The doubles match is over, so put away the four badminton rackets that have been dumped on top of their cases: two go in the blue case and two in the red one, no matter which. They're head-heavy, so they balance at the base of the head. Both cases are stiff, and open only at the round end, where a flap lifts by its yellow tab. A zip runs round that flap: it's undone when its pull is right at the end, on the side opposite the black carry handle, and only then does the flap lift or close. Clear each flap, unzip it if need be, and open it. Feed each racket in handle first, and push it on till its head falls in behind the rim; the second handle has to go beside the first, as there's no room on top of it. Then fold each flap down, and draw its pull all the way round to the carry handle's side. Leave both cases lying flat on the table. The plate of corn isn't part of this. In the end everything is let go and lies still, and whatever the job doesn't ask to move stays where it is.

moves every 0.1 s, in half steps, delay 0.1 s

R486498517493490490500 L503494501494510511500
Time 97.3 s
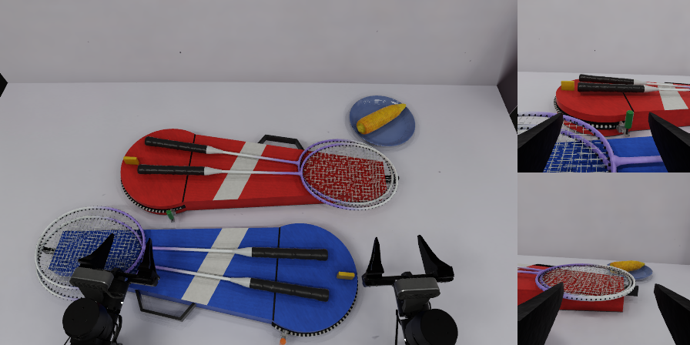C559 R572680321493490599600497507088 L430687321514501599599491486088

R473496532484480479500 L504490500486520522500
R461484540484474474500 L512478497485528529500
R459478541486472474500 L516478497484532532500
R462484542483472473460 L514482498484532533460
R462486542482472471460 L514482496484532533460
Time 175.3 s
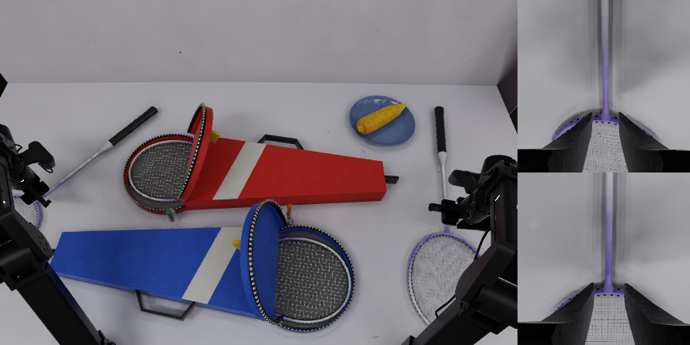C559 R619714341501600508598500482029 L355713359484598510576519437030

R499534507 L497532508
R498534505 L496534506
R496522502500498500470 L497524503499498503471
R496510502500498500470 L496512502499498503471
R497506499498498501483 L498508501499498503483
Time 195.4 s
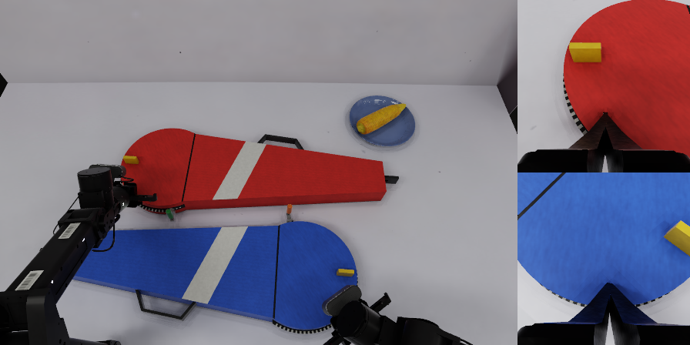C559 R539706289468584544581501558000 L420704361505571571600498495000

R496484526498498496500 L527458457485510507540
R488464547498498495500 L523472459485508507540
R484454551498494496500 L519480465487506506540
R482456552500492496500 L524480461485510507540
R483460554499494494500 L530484451480512509528
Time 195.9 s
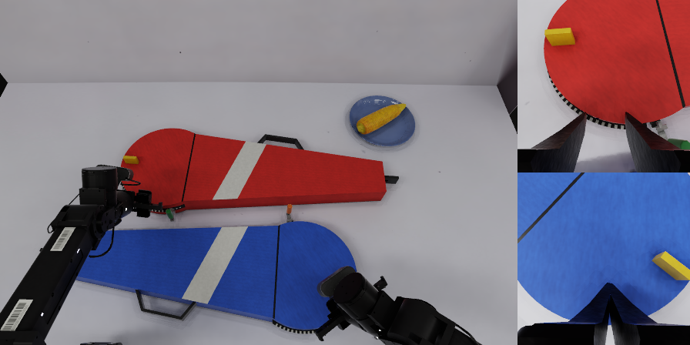C559 R536699297470587540581501559000 L427697350508580560599500487056

R483468558498494495536 L535490442476516511513
R484474560497494493536 L534494440476514511500
R484482560497492493526 L534496440476514509500
R484486560496492491508 L534494440477514508500
R484492560494494492500 L534496440477514508500
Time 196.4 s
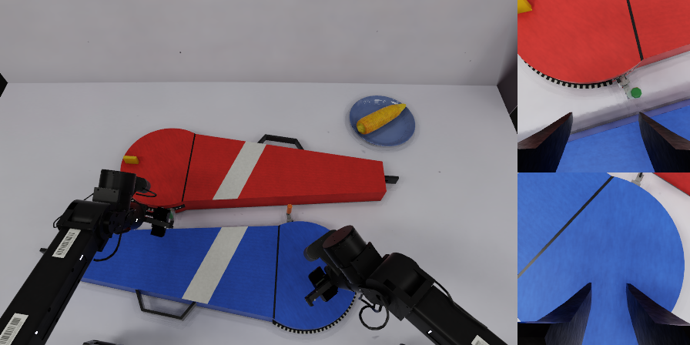C559 R532694309473590534579500562034 L436696337509590543597502475069

R483494563494494492500 L534494440477514508500
R484496562494494492500 L534496440477512508500
R484496562494492492500 L534496440476512509500
R485496559494492492500 L535500442474514510500
R485498559494494492500 L535504442471516509500
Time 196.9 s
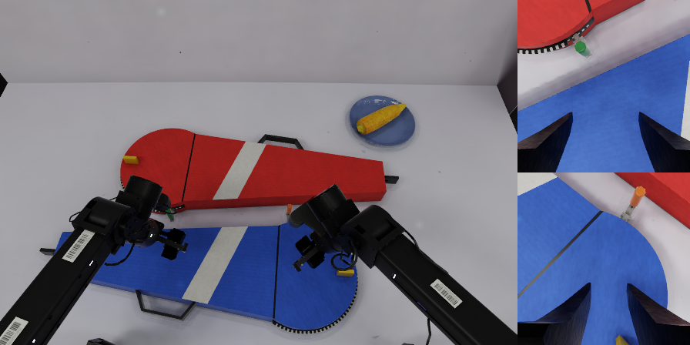C559 R527693323476594526576501565035 L445696322508597522593501463069

R485498559494494492500 L526524455481510506500
R485498559493494490500 L518542468491504504500
R492500536497496493500 L509532487
R494502531497496493500 L505522502
R496498535497496493500 L502520510
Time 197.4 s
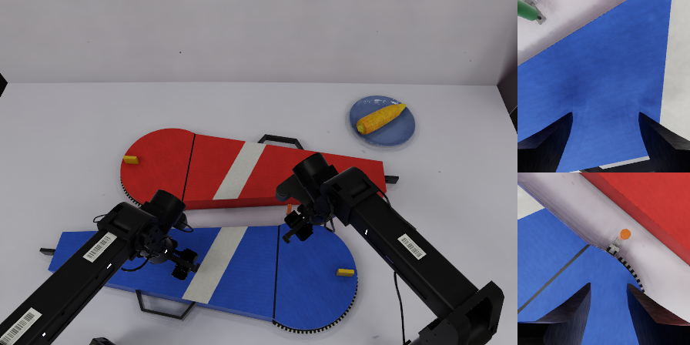C559 R523693334480596520573501568035 L450702313504599509591500458069

R494500540495496494500 L501524506
R500502524498498495500 L502514508
R499502518498498496500 L502510508
R500502520498498496500 L502512508
R499502522 L502514508
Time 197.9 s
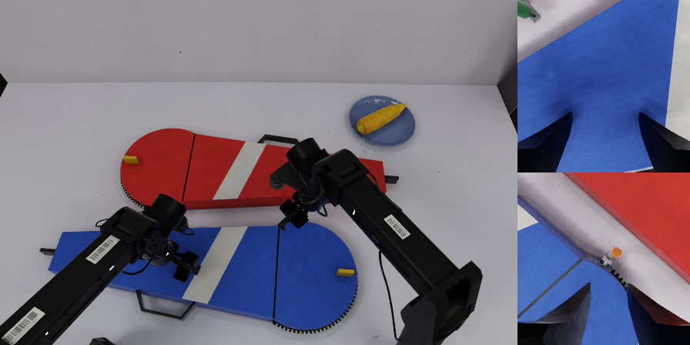C559 R521692341482597517572501570035 L450705313505599510591500458069

R499502518498498495500 L502516508
R499502516 L502520508
R501504517 L502522508
R501504517498498496500 L502524508
R502502514 L502522508
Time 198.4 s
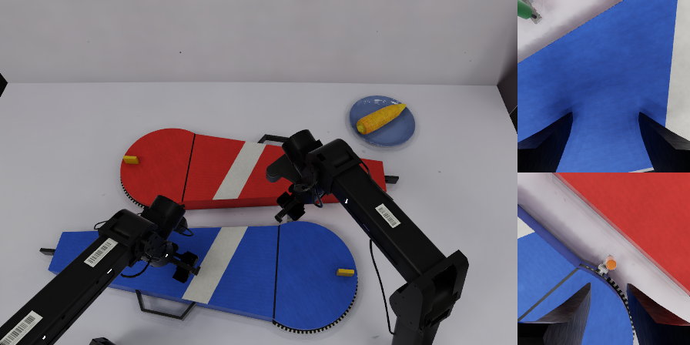C559 R519692344483597516571501570035 L450705313505599512591500458069

R503504507 L502522508
R504502505 L502522508
R504504505 L502522508
R504504505 L502522508
R504504505 L502522508
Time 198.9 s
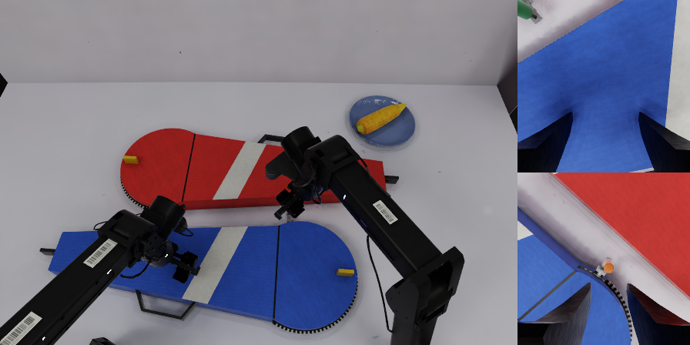C559 R519692345484598515571501570035 L450705313506599512591500458069

R503504503 L502522508
R503502503 L502522508
L502522508
L502522508
L502522508
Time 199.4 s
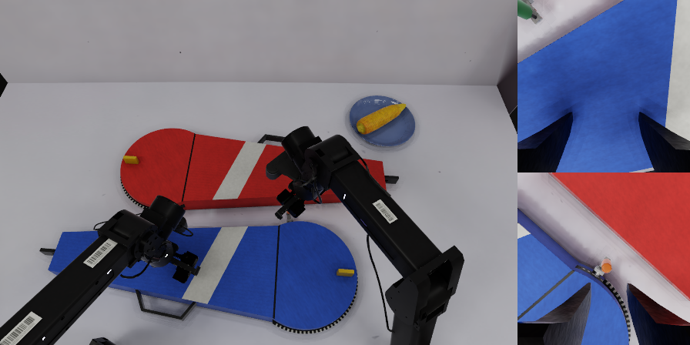C559 R520693345484598515571501571035 L450705313506599512591500458069

L502522508
L502522508
R493520503 L502522508
R487540506 L502522508
R484548507500498500500 L502522508
R482544508 L502522508
R486538508 L502522508
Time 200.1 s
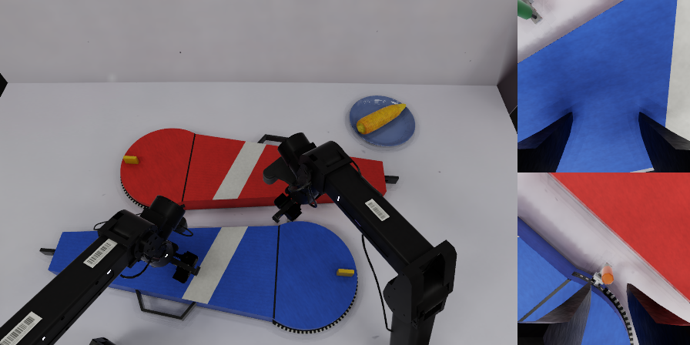C559 R518701346485598514570501571035 L450705313506599512591500458069

R488536508 L502522508
R491520504503500501471 L502522508
R495508502503500501471 L502522508
R496500500501500502483 L502522508
R497498499500500500495 L502522508
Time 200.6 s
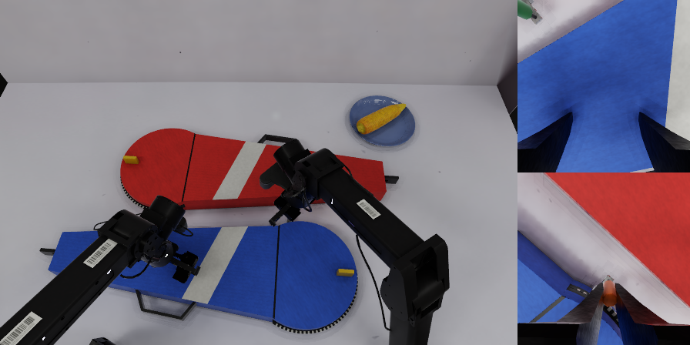C559 R517706347485598515570500571012 L450705313506599512591500458069

R497498499500500500495 L502522508
R497498499500500500495 L502522508
R522504505 L502522508
R548510509 L502522508
R572510504497502497490 L502522508
R581508500495502494490 L502522508
R582508491495502494490 L502522508
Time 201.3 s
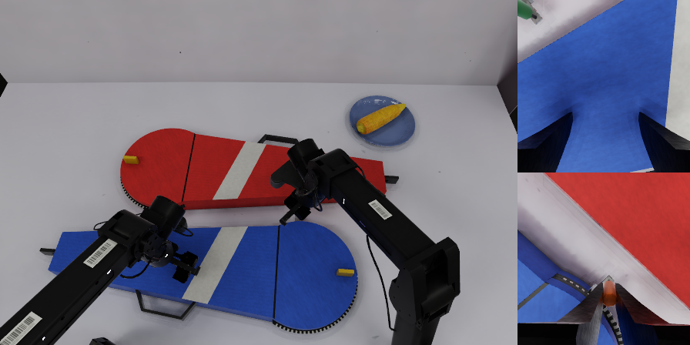C559 R524706348483597515569501572013 L450705313506599512591500458069

R585508483497502493490 L502522508
R583508475498502495490 L502522508
R581508470498500495490 L502522508
R575508461496500495490 L502522508
R571508454495498494490 L502522508
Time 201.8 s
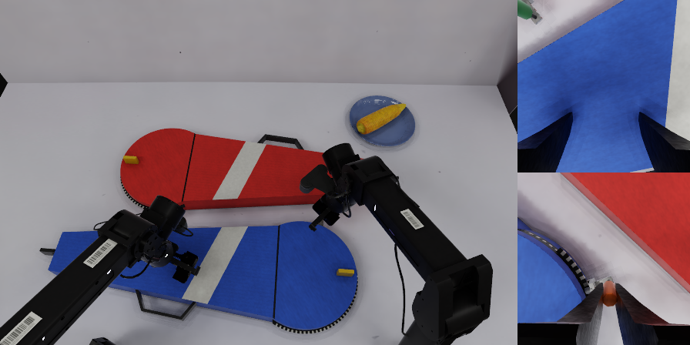C559 R541706343483597515570501571012 L450705313506599512591500458069

R565508446495498494490 L502522508
R560508440495498494490 L502522508
R555506433494498496490 L502522508
R550506427494498496490 L502522508
R541506422491498495490 L502522508
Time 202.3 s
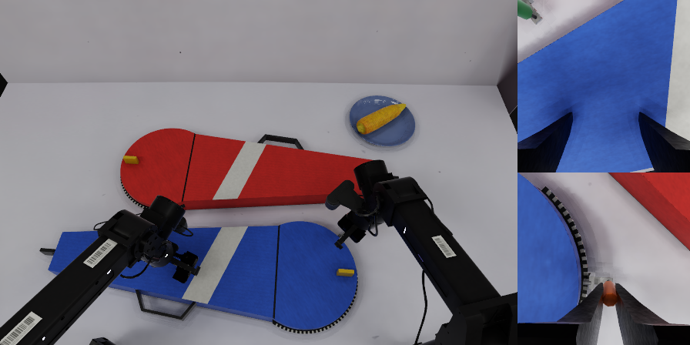C559 R554706333484597517571499570012 L450705313506599512591500458069

R535506418491496495490 L502522508
R526506413492496497490 L502522508
R522506409490496498490 L502522508
R510506407490494498490 L502522508
R503506406489494501490 L502522508
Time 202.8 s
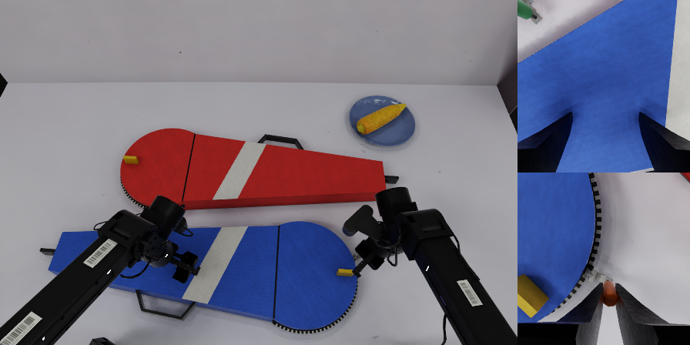C559 R561706318486597518572497569013 L450705313506599512591500458069

R497506407489494501490 L502522508
R489506408490496502490 L502522508
R480506408490496502490 L502522508
R473506411491496504490 L502522508
R464506415492498506490 L502522508
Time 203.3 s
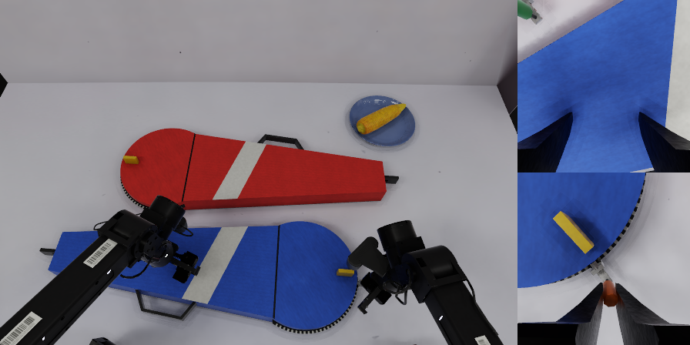C559 R561706302489598517571495570013 L450705313506599512591500458069

R459506420493498508490 L502522508
R452506428493500508490 L502522508
R448506434493502510490 L502522508
R442504441495504509490 L502522508
R438504445495504509490 L502522508
